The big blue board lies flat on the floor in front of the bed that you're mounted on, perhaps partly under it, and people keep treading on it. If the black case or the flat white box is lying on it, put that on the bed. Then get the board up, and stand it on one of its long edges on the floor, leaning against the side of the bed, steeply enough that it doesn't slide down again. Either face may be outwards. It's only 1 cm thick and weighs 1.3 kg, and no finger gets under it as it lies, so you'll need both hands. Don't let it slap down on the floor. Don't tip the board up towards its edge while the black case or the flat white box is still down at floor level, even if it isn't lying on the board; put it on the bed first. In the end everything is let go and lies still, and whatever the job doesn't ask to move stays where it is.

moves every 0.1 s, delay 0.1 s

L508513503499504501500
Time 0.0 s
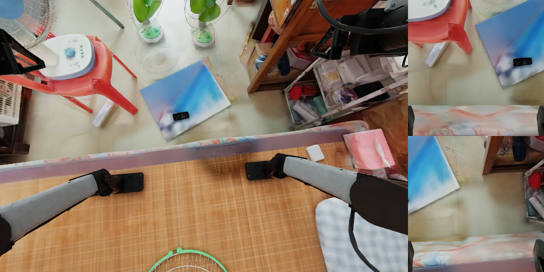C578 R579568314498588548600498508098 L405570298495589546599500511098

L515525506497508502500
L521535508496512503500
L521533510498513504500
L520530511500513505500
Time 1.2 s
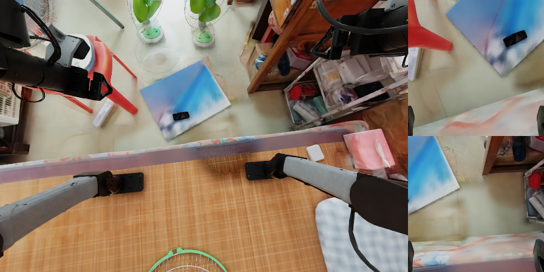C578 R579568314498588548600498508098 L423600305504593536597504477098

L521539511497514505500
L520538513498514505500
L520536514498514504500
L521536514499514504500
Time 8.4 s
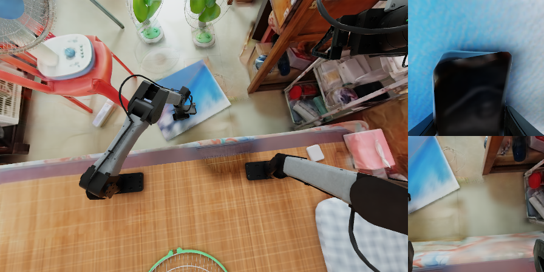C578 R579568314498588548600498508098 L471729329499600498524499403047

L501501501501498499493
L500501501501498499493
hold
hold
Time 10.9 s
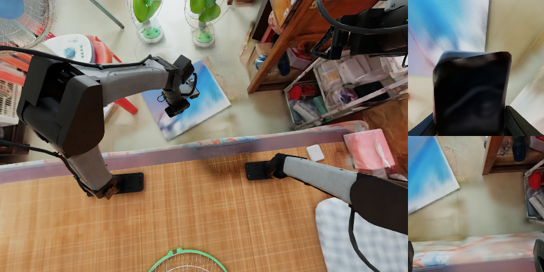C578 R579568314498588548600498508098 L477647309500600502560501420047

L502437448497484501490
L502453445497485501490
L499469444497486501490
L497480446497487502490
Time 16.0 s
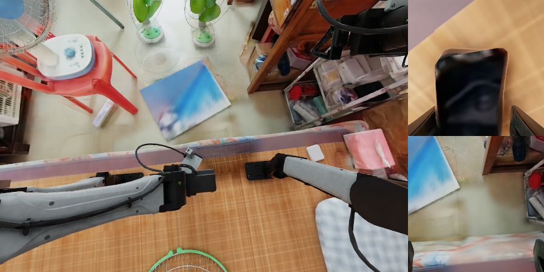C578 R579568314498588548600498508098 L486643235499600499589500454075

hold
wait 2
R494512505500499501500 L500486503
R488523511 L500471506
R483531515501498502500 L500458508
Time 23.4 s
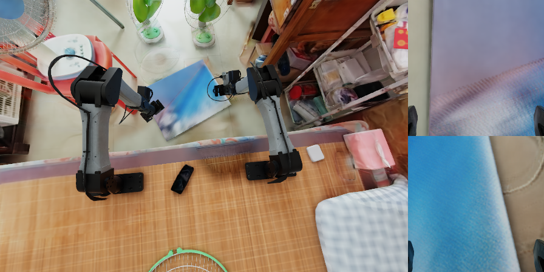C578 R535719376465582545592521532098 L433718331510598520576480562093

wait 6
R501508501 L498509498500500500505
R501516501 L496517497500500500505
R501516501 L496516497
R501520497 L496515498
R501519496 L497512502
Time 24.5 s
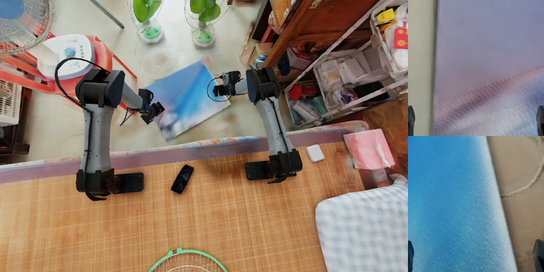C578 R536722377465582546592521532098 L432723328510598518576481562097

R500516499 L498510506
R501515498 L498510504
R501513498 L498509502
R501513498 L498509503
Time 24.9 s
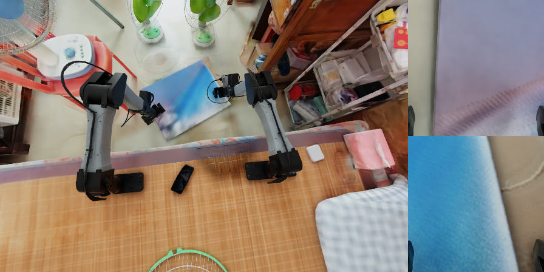C578 R536727377465581546592521532098 L432728329510598519576481562097

R500510498 L499505503
R500509497 L499504503
R500511495 L499504503
R500513494 L499506503
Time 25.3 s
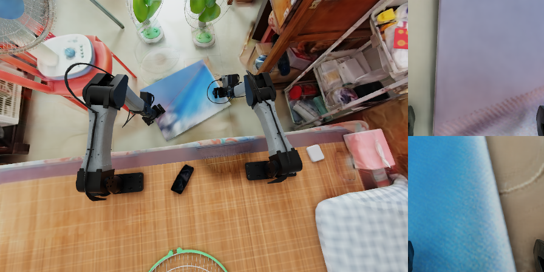C578 R536728379465581548592521532098 L431730329510598519576481562097

R501515493 L499507502
R501515491 L499506502
R501515488496500499500 L499506502
R502515486496500499500 L499506502
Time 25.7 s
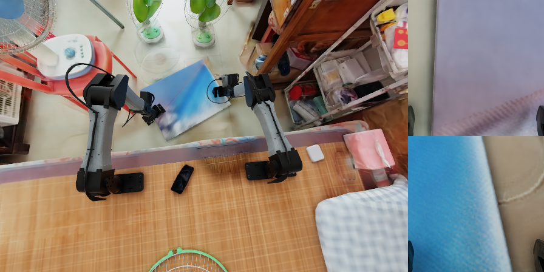C578 R535728380465580549592520533098 L431730329509598518576481562097

R502515486496500499500 L499506501
R502515486496500499500 L499506501
R502515486496500499500 L499506502
R502515486495501499500 L499506502
R502515486495501499500 L499506501
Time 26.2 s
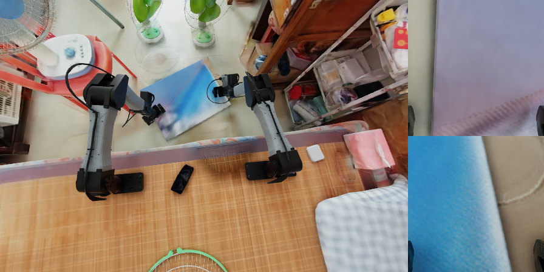C578 R535728381465579550592520533098 L431730329509598518576481562097

R502515486495501499500 L499506502
R502515486495501499500 L499506502
R502514486495501499500 L499506502
R502514486495501499500 L499506501
R503514486495501499500 L499506502
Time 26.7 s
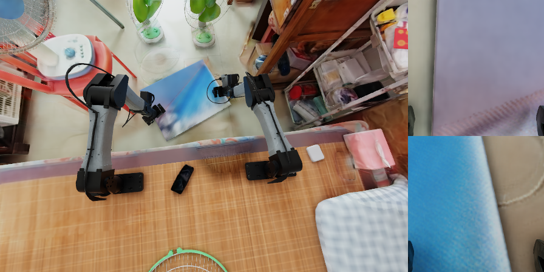C578 R535728381465579550592520534098 L431730329509598518576481562097

R496509487495501499500 L504503503
R491504488494501499500 L507501504
R489501489494501499500 L509500505
R489500489494501500500 L508499505
R485499488495501501500 L512499507
R483499486495500501500 L514499508
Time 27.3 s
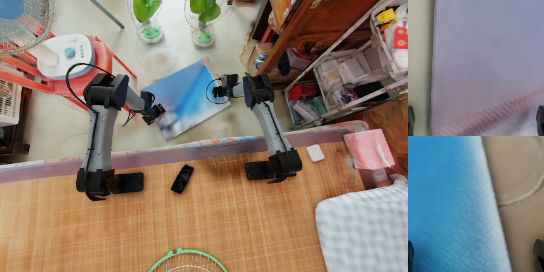C578 R535728381467579551593518532098 L432730329509598518576481562097

R481498485494500501500 L514499509
R480498485493499502500 L511499506
R480497485493499502500 L510500504
R479497484494499503500 L510499503
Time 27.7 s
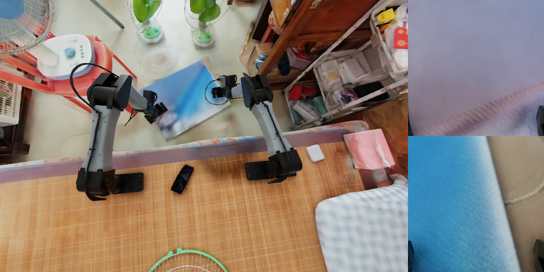C578 R534729380469579552594516531098 L435729332509598520577480561098

R479497484494498503500 L512499504
R481496485494498503500 L512498504
R483495487493498503500 L513497505
R484495488493498503500 L513497504
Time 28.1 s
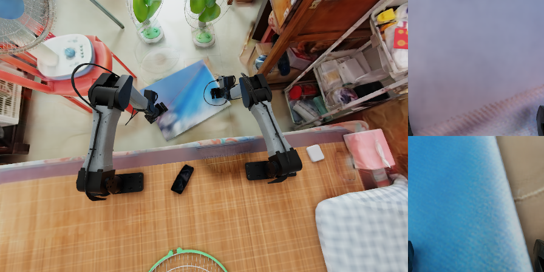C578 R532729379469579552594516531098 L435730332507598519577482562098

R485495489494498503500 L513497504
R485495489494498503500 L513497504
R485495489494498503500 L512497504
R485495489494498503500 L512497504
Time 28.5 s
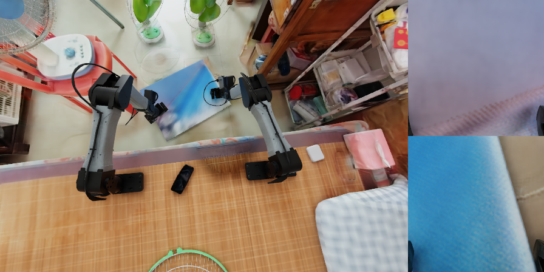C578 R531729378469580552594517531098 L435730332507598519576483562098

R487496492495498503500 L512497504
R487496493495498503500 L511497505502500497500
R487496495497498503500 L511497506502501496500
R487496496498497503500 L511496507502501496500
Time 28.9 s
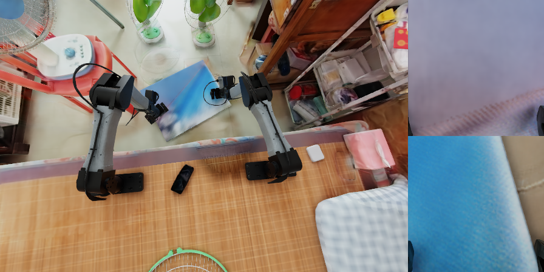C578 R532728377470582549594517529098 L435730331505598518576485563098

R487496497499497503500 L510496507502501496500
R487497498500497503500 L510496507503501496500
R487496498500497503500 L510496507503501496500
R487496498500496503500 L510496508503501496500
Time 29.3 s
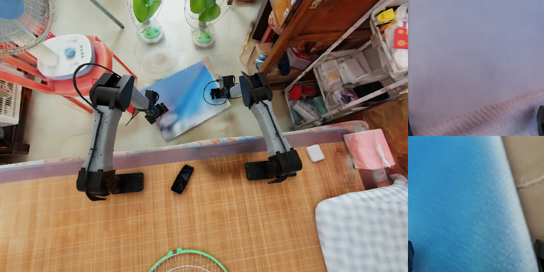C578 R532728376470582548594518528098 L435730331505598517576485563098

R487496498500496503500 L510496507503501496500
R487496498500496503500 L510496508503501496500
R486496498500496503500 L510496507503501496500
R483500489498493506500 L516492512505503492500
R479504480495490509500 L522487516508505488500
R477506475493490510500 L526486517509505486500
R474509472492489511500 L530484520509506485500
R475511467491490510500 L531485518508506484500
R476513463489491510500 L532485516508507484500
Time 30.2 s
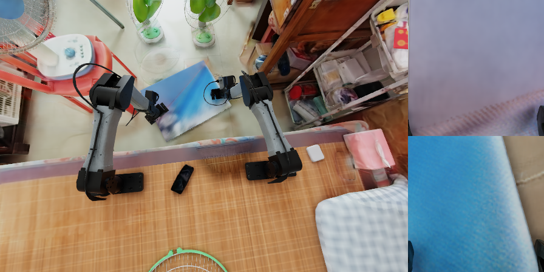C578 R532728375470583548594518529098 L435730331506598518576484563098

R478514458488491509500 L532486513507507484500
R478515456487492509500 L532486511507508484500
R479515452486493509500 L532486509506509484500
R479513451485494509500 L532487507506510483500
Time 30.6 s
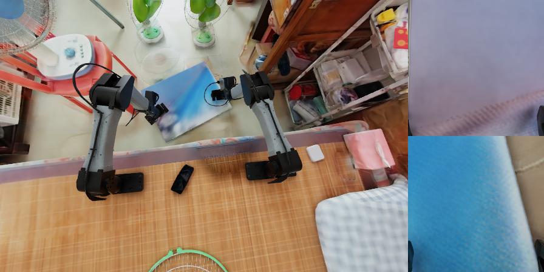C578 R534728372470584546594518528099 L435730330506598519577483562098

R479513448484494508500 L532487505505510483500
R479512446484495508500 L532487503505510483500
R478511444484495509500 L533487501504511483500
R479511442483496509500 L533488499504511483500
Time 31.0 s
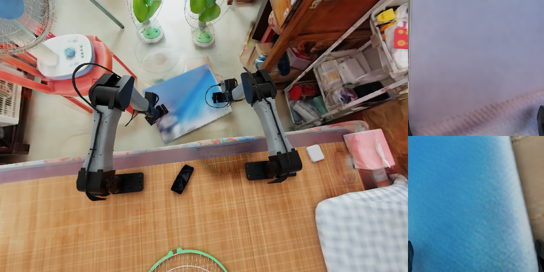C578 R536728365473587541595519524099 L436730328508598519580483558099

R478509443483496509500 L533488498503512482500
R477508443483496509500 L533488497503512482500
R476508443484496510500 L534488495502512482500
R475507444484496510500 L534488493502512482500
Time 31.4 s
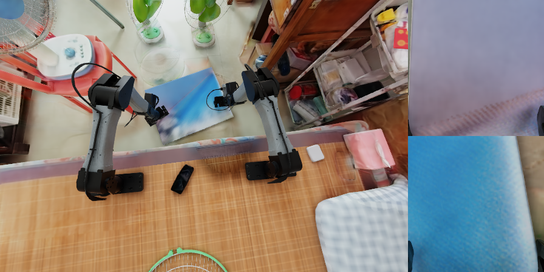C578 R539729356476590535596519518099 L436730326509598518583482553099

R474505446484497511500 L534489492501512482500
R474505446484497511500 L534489491500512482500
R473504447484497512500 L535489490500512481500
R472503448485497512500 L536489488499512481500
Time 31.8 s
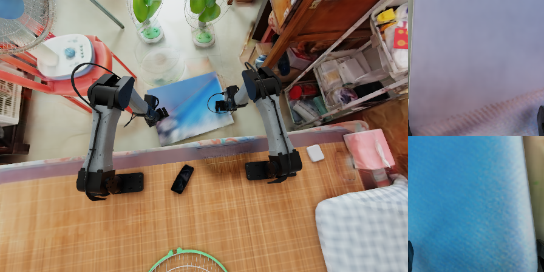C578 R541729348478593530597519513099 L437730324511598518586482548099

R500500500500500500500 L500500500500500500500
R500500500500500500500 L500500500500500500500
R495501513
R494501518503499502500
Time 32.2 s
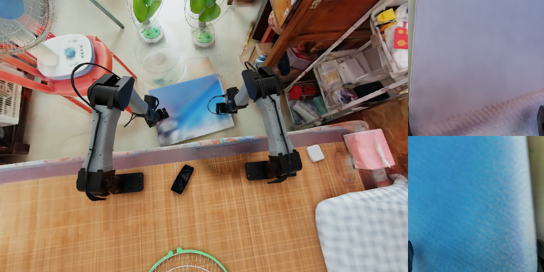C578 R542729343481595525598517511099 L437730324512598518586481547099

R494501518504499502500
R495501516505498502500
R495501516507498502500
R495501516507498503500
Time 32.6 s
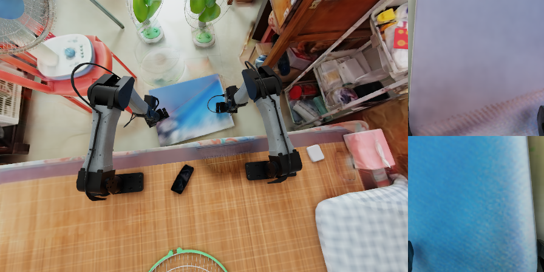C578 R542729343481596522598517509099 L437730324512598518586481547099

R495501516507498503500
R485499512505497508500 L512496502502505495500
R476497507503497513500 L522492505503510491500
R473498503502496514500 L526491504503510489500
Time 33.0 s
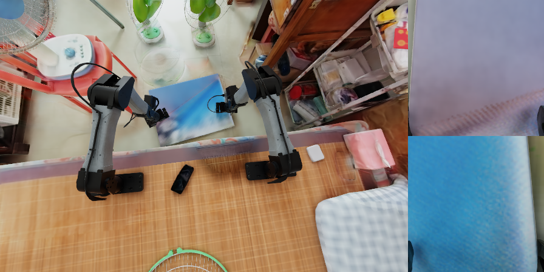C578 R542729343482596521598517509099 L437730324512598518587481546099

R470499499501495515500 L530490504503510487500
R472500494499496515500 L530491502502509486500
R473502489498496515500 L530492499501508486500
R473503484496497515500 L530492497500509486500
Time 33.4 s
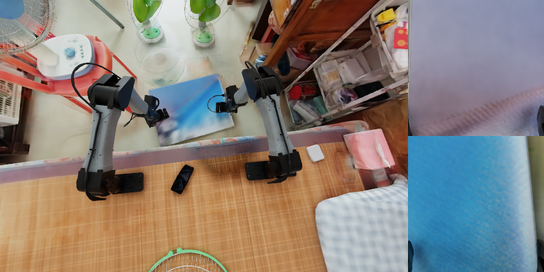C578 R542729344482596521598517509099 L437730323512598517588481544099

R475503479495497515500 L530493494500509486500
R475503474494498515500 L531493492500509485500
R476503470493498515500 L531493490499509485500
R477502465491499514500 L531493488499510485500
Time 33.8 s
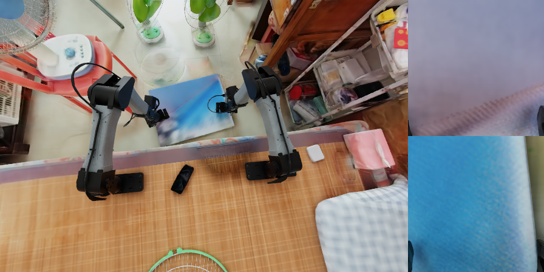C578 R542729344481595524598518508099 L438730323512598517589481541099

R477502462489499514500 L532493486498510485500
R478502456486500514500 L532493483497511485500
R479502451484500514500 L533493482497511485500
R479502448483500514500 L533493480496511484500
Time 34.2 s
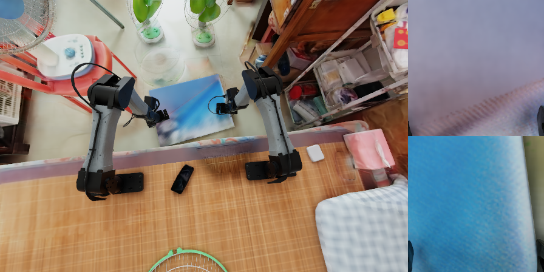C578 R542729342481595525598518507099 L438730322513598518591481538099

R500500500500500500500 L500500500500500500500
R500500500500500500500 L500500500500500500500
hold
hold
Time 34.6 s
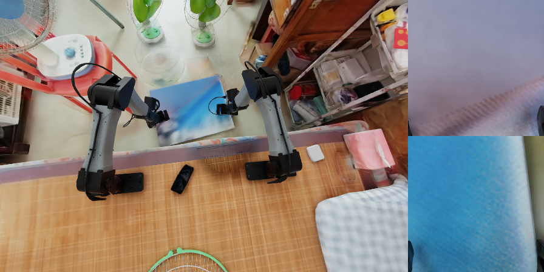C578 R543729341481595524598518506099 L438729321514597518591481536099

hold
R488499491497497506500 L513495502501500494500
R477497483494495511500 L524491504501499489500
R476498476493494512500 L528490501501500487500
R474499470491494513500 L531490497500501486500
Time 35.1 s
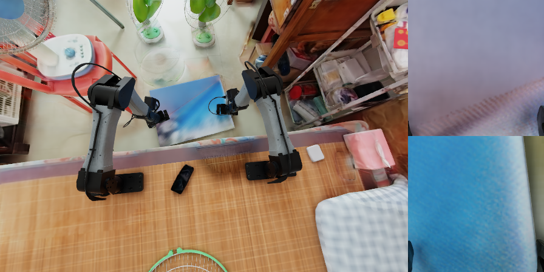C578 R543729341481595524598518506099 L438729322513597518590481538099

R475498469491495513500 L531490495500503486500
R476498465489496513500 L532490492499504486500
R476498460488496513500 L532490490498505486500
R476497458487497513500 L532491489498506486500
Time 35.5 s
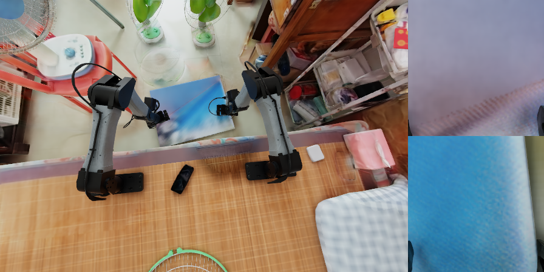C578 R543729339481595524598518506099 L438729321513597519590480539099

R476497458486498513500 L532491488497507486500
R476496458486499514500 L532491488497508486500
R475496458486499514500 L532491486497509485500
R475496457486499514500 L532491485497509485500
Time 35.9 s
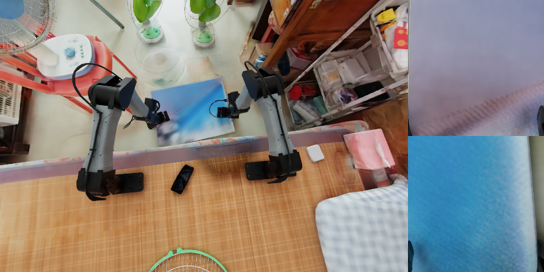C578 R545729333482596520598518503099 L439729319514597518591480537099

R475495458486499514500 L532491484497509485500
R500500500500500500500 L500500500500500500500
R500500500 L500500500
R498500502
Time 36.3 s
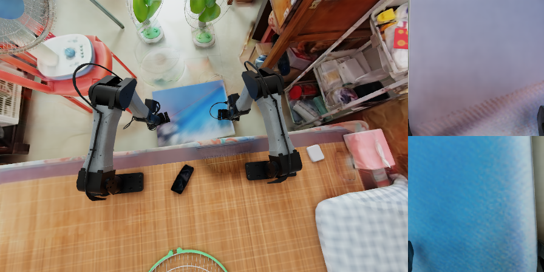C578 R545729330482597518598517502099 L439729318514597518591480536099

hold
hold
R488498489497499507500 L515496498499504493500
R476496479494498513500 L528491495498506487500
R475495478494498514500 L530491494498507486500
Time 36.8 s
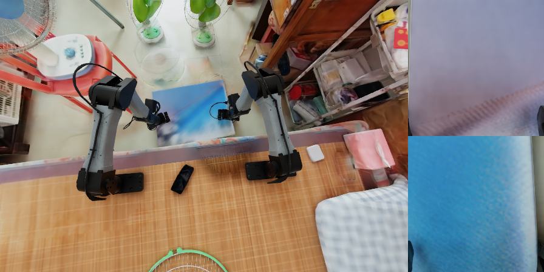C578 R545729330482597519598517502099 L439729318514597518591480536099

R474495471492499515500 L531491489497508486500
R474494464489499515500 L533491485497509485500
R475494455487501515500 L534491480496511485500
R475493449485501516500 L534491476496512484500
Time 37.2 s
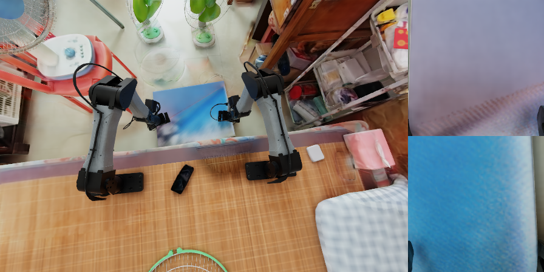C578 R546729326482597518598518500099 L440729317514597517592480534099

R476493446484502516500 L534491472495512484500
R475492447484503517500 L535491470494513484500
R475491451484504518500 L535492467493513483500
R475490455486505518500 L535492467493513483500
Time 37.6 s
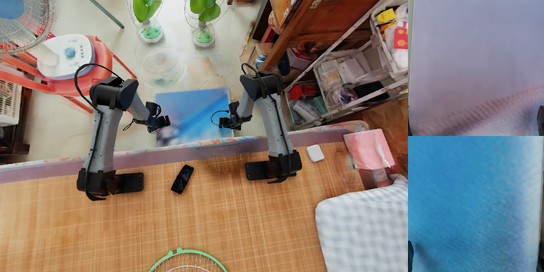C578 R547729311483598507598517495099 L441729312516598515594481528099

R500500500500500500500 L500500500500500500500
R500500500500500500500 L500500500500500500500
R499500512503499500500
R499499512504500501500
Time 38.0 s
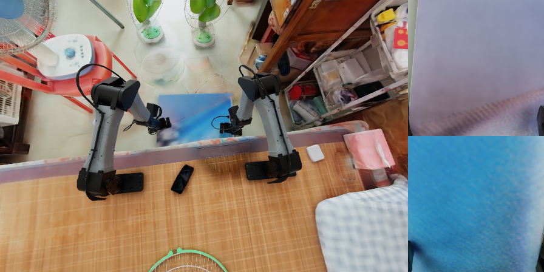C578 R548730303486599499599514493099 L442729310517598513595480526099

R499499514504500501500
R499499514504500501500
R504494516505500501500 L496496501
R510490518506501502500 L491492502
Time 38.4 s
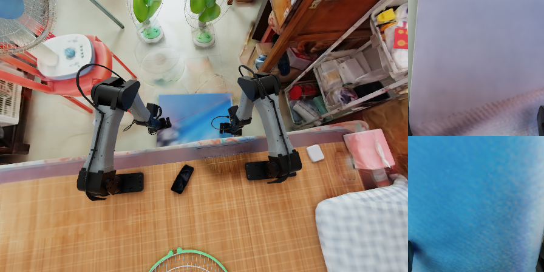C578 R548730303486599498599514493099 L442729310517598513595480526099

R511481527508502502500 L488486507502501500500
R511472537510502502500 L484480512
R511464550512503500500 L483473522503500501500
R511459562514503498500 L481467532504500503500
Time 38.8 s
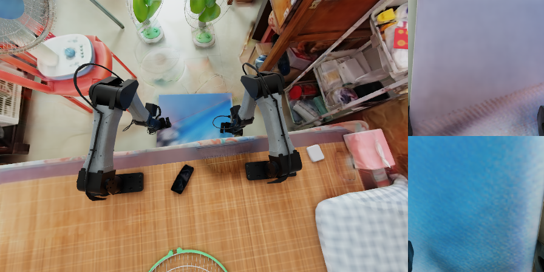C578 R549727304481598498598518491099 L442728311520597513594477524099

R512464570515503497500 L481467538505500504500
R516471567514504495500 L478472537504500506500
R519480555511504494500 L473482523500499508500
R520485553510504493500 L471490518498498510500
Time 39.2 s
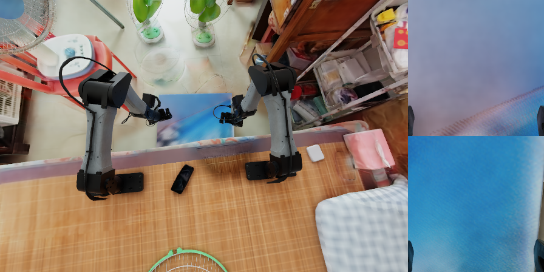C578 R546718320477597508597524491099 L445718325525594522593470519099

R521487557510504493500 L472494519498498510500
R521488561512505493500 L473494524499498510500
R522490563512505493500 L473496528500498510500
R524492559511506492500 L472501526499497511500
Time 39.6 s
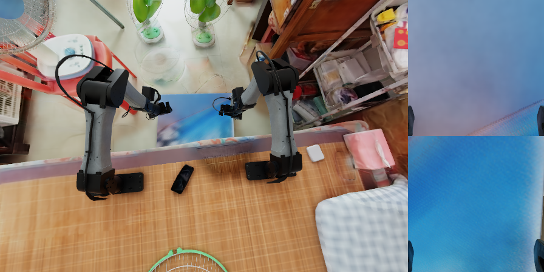C578 R545716333476596514596526491099 L445715336526593525594469517099

R525496553509506492500 L471506521498497511500
R527499551508506492500 L470512517497497512500
R529502547507507491500 L469517511495497512500
R530501546507507491500 L469518509495497512500
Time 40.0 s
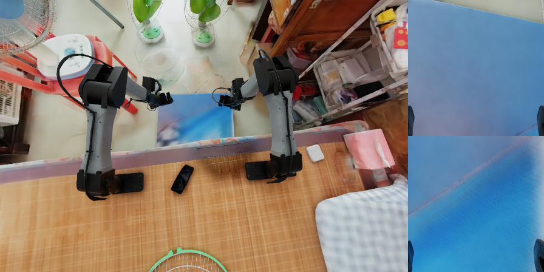C578 R544715348475595520596527491099 L447713349526591531594468515099

R530500535507507491500 L468516502494496512500
R530499532506507491500 L467514500495496512500
R531500529506507491500 L467515499495496512500
R531500532506507491500 L467516500495496512500
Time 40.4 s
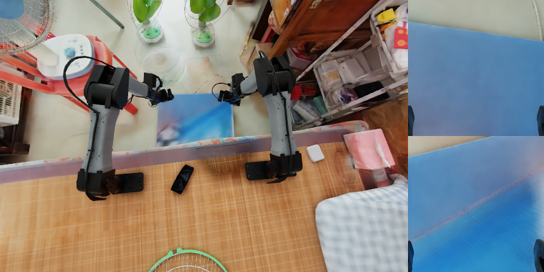C578 R543716354475594523596528491099 L447713354526591532594468514099

R531499531507507491500 L467515499495496512500
R531498529507507491500 L467514497495496512500
R531498527506507491500 L466514496495496512500
R531498526506507491500 L466515496495496512500
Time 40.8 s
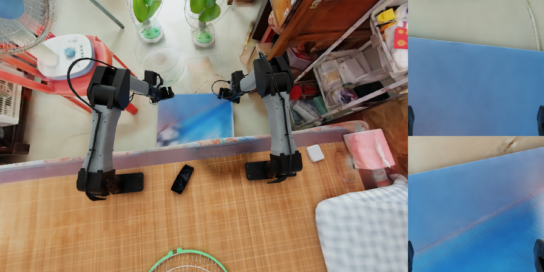C578 R543716359475594525595528490099 L448714358527591532594468514099

R532498526506507491500 L466515495495496513500
R532498526506507491500 L466515495495496513500
R532498524506507491500 L466514494496496512500
R532498521506507491500 L465514492496496512500
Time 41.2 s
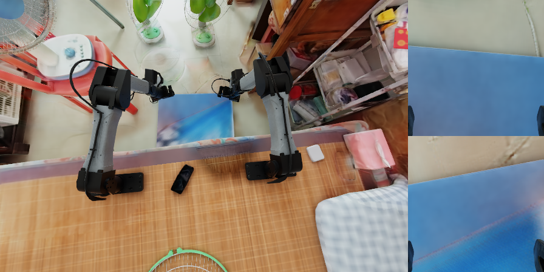C578 R543716362475593525595528490099 L448714360526591533594468513099

R532498519506507491500 L465514490495496512500
R531498518506507491500 L466514490495496512500
R531498519506507491500 L466514490495496512500
R531498519506507491500 L465514490496496512500
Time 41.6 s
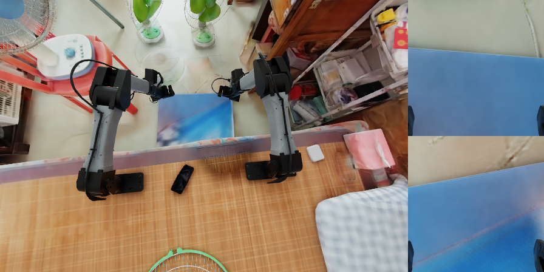C578 R543716362475593525595528490099 L448714360526591532594469513099

R531498519506507491500 L468512491496496511500
R528497517506506492500 L473509494497496509500
R520497513505504493500 L483505497498497507500
R511498509504502495500 L492502499500498505500
